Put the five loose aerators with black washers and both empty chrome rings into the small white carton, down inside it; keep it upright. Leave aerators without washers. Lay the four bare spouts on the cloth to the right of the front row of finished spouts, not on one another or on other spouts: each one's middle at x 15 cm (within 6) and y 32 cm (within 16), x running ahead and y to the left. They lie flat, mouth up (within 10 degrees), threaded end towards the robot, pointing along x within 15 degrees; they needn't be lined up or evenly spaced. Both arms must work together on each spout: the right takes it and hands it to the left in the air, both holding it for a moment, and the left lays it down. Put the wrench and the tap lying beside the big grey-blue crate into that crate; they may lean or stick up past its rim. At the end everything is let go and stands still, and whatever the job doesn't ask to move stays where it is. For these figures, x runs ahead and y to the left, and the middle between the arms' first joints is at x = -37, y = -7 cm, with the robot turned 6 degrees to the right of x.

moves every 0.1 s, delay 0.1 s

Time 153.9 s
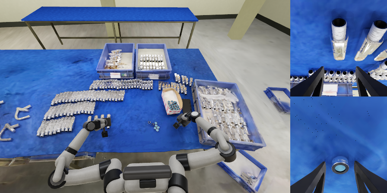C551 R585753377506600505438500579041e605666296 L422736375493584554401501485045e395688270

R500501500500500499460
R499501499500500500472
R500500499500500500478
R500500499500500500478
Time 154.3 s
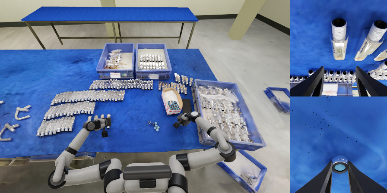C551 R585753378506600505439500579022e606666296 L422736375493584554401501485045e395688270

R500500499500500500478
hold
R499486499
R498472498
R498454500503501500490
R498444501506501501490
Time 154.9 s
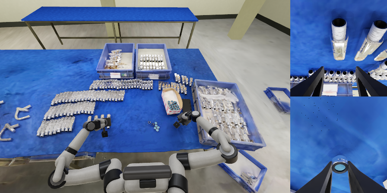C551 R584747377507600505439500579022e607666294 L422736375493584554401501485045e395688270

R496444511509502502490
R493446521511504502490
R492466529509503501490e490469512
R490484533507502501490e482461524
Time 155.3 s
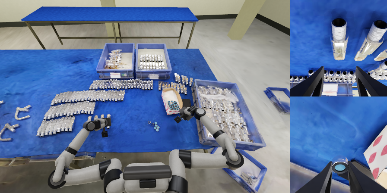C551 R581725383504598518442487580022e608665290 L422736375493584554401501485045e395688270

R494499533505502499490
R493506531503502500490
R493505534504503500490
R492502535504503500490
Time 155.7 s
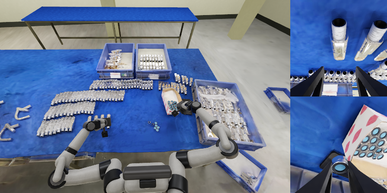C551 R578724397505596526444481581022e600655300 L422736375493584554401501485045e395688270

R491503535504502501490
R491503536505502501490
R490504535505501501490
R489508534504501501490
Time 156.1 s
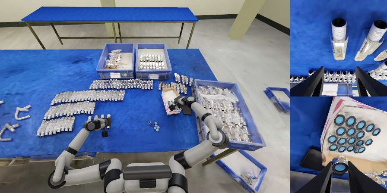C551 R575724412505594533447474581022e592655310 L422736375493584554401501485045e395688270

R490511533504502501490
R488512529504501501490
R491509518
R495512509
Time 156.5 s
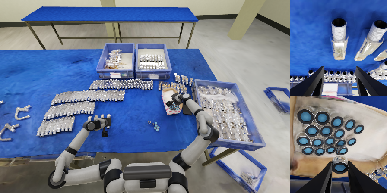C551 R572728422506593537449470581022e585659318 L422736375493584554401501485045e395688270

R496514505
R497516504
R497514503
R498510503
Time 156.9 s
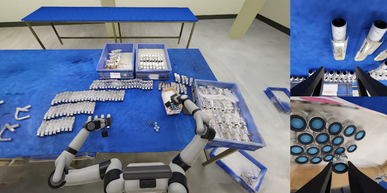C551 R571733423505593537449470581022e584661320 L422736375493584554401501485045e395688270

R498507503
R498506503
R498506503
R498506503501500501490
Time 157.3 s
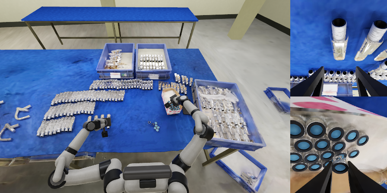C551 R571737424505593537449470581022e583663321 L422736375493584554401501485045e395688270

R499506503
R500503502
R500500502
R500498502
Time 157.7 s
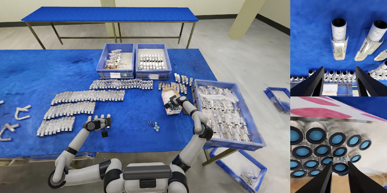C551 R571739424504593538449470580022e583664322 L422736375493584554401501485045e395688270

R500498502
R500498502
R500498502
R499499501
hold
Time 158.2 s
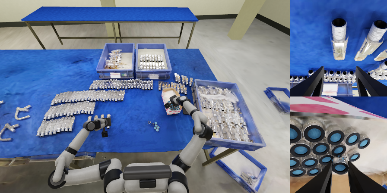C551 R571738425505592538449469580022e583664322 L422736375493584554401501485045e395688270

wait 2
R499500500500500500521
R499500500500500500521
R499500500500500500519
hold
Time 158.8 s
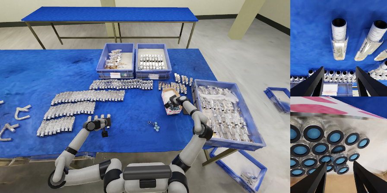C551 R571738425504592538449469580041e583664322 L422736375493584554401501485045e395688270

hold
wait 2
R500486499
R499471499
R488462489498505503500
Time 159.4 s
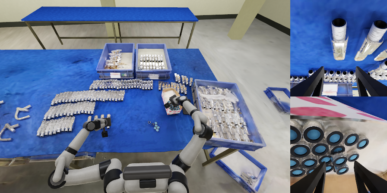C551 R570736424504593537449470581041e583662321 L422736375493584554401501485045e395688270

R477460479497509507500
R471476473496509508500
R476490474496509507500
R478499474495509507500
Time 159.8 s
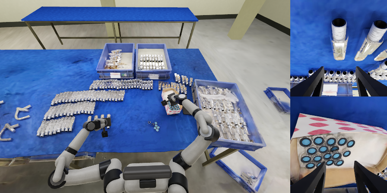C551 R560725416500594534463469587041e586655316 L422736375493584554401501485045e395688270

R476500473495509507500
R475497474496509507500
R475495476496508507500
R475497476496508507500
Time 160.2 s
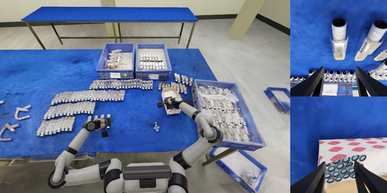C551 R550726404494596527478473594041e588653312 L422736375493584554401501485045e395688270

R475498475496509507500e506503493
R475498476496509507500e505504494
R476501476495509507500
R477509474493510506500
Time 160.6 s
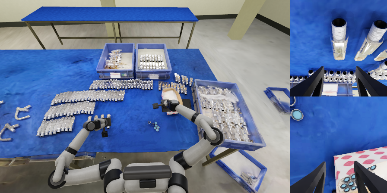C551 R540724395488597522493477597041e589653311 L422736375493584554401501485045e395688270

R475509475494509506500
R477512477494509504500
R478518477492508503500
R481520479491507502500
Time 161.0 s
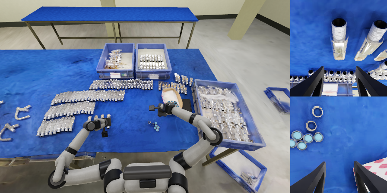C551 R531728385484598515508486599041e588654312 L422736375493584554401501485045e395688270

R489513487495505501500
R492510492496504500500
R491509493496504500500
R491511492496504500500
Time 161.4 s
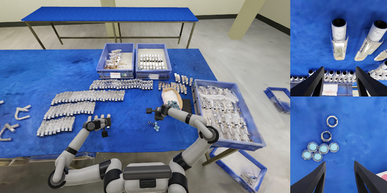C551 R526733380485598509514493599041e586655315 L422736375493584554401501485045e395688270

R493510493497503500500
R495507495497503500500e494497504
R495505496498502501500e494495504
R497504498498502500500
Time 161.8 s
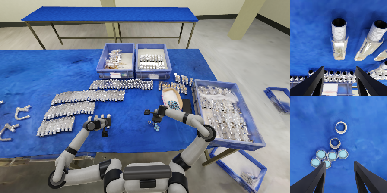C551 R523736377485599505518498598041e583656317 L422736375493584554401501485045e395688270

R497503499
R497504498498502500500
R499504498
R499503499
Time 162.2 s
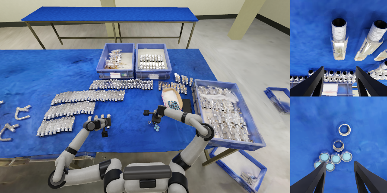C551 R522737376485599503520500598041e582655318 L422736375493584554401501485045e395688270

hold
hold
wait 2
R499513501
R498523502
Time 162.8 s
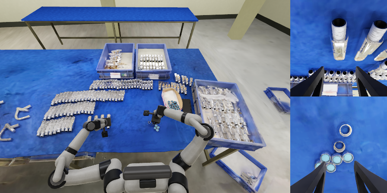C551 R522739376485599504521499598041e581656319 L422736375493584554401501485045e395688270

R497525500
R497520501
R499517502
R500516501e494499505
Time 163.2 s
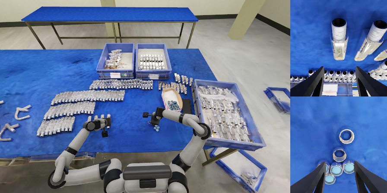C551 R520746376485599504521500598041e580660321 L422736375493584554401501485045e395688270

R500514501e493496505
R500509501
R498505502
R499506501
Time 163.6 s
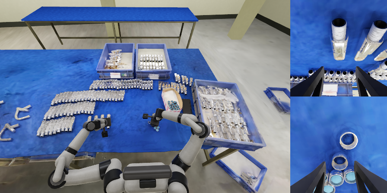C551 R520751376485599503520500598041e578660323 L422736375493584554401501485045e395688270

R500508502
R500509501
R501507501e496497503
R501504501e496495502
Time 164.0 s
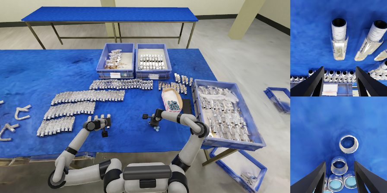C551 R520754376484599503521500598041e577661323 L422736375493584554401501485045e395688270

R500500500
hold
hold
hold
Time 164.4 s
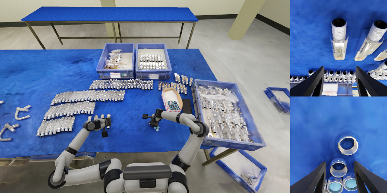C551 R520753377485599503521500598041e577660324 L422736375493584554401501485045e395688270

hold
hold
hold
hold
R500500499500500500460
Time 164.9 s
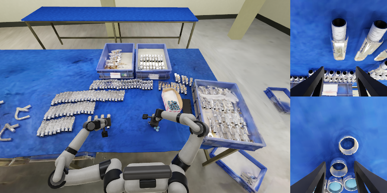C551 R520753377484599503521500598041e577660324 L422736375493584554401501485045e395688270

R500500499500500500460
R500500500500500500472
R500500500500500500478
R500500500500500500478
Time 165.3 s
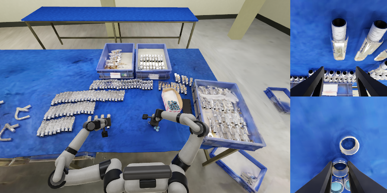C551 R520754376485599503520500598023e577659323 L422736375493584554401501485045e395688270

R500500500500500500478
R503485500
R506471500
R516457508502497498490
R524453515504494497490
R529463521505492495490
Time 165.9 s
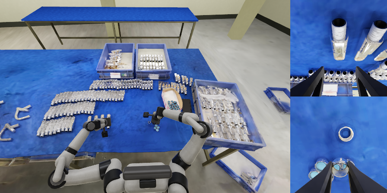C551 R525741378487599504516498599023e579653319 L422736375493584554401501485045e395688270

R527475521505491496490
R527482521505490495490e510497491
R527482522505490495490e511501492
R527482523505491496490
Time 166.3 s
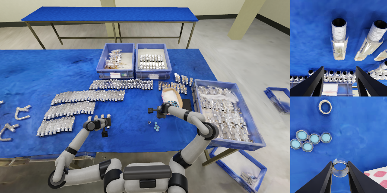C551 R534733386491599509503492600023e582648315 L422736375493584554401501485045e395688270

R529483523505491496490
R530484523505491495490
R530486524506491495490
R530488523506491495490
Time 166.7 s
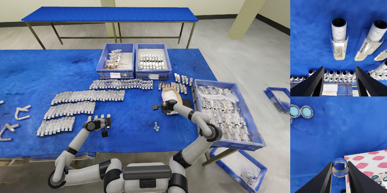C551 R546727396496599516487484598023e585648313 L422736375493584554401501485045e395688270

R531491523505490495490
R532492523505490494490
R532495523505491494490
R533500521504491495490e507515502
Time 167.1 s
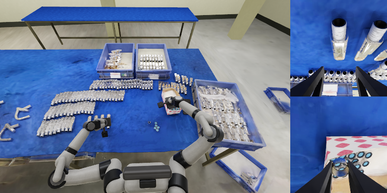C551 R557723407500597524471477593023e587650313 L422736375493584554401501485045e395688270

R534504520504491495490e506518504
R534506520504492495490
R532508521504492495490
R531512522504492495490
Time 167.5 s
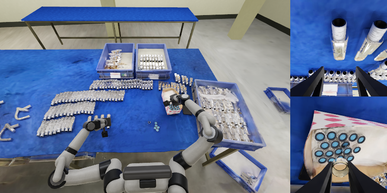C551 R569724416502595531459473587023e588655315 L422736375493584554401501485045e395688270

R527515518503492495490
R518513510502495496490
R509515505501498498490
R503517503
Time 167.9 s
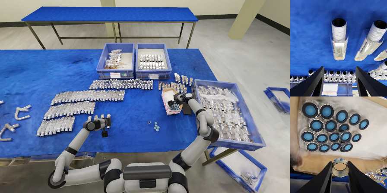C551 R576728421503594535451471582023e586660318 L422736375493584554401501485045e395688270

R504519502500499498490
R505517501
R505513502
R504510501
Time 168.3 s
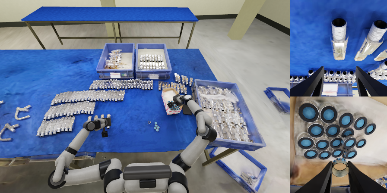C551 R576734422503594535450471582023e586662319 L422736375493584554401501485045e395688270

R504509501
R504509501500499499490
R504509501
R504510500
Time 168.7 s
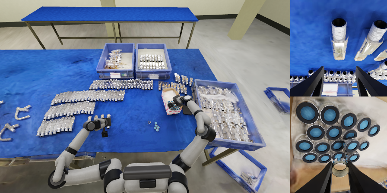C551 R577737422503594535450471582023e585664320 L422736375493584554401501485045e395688270

R503507500
R503504500e497497502
R503501501e497496502
hold
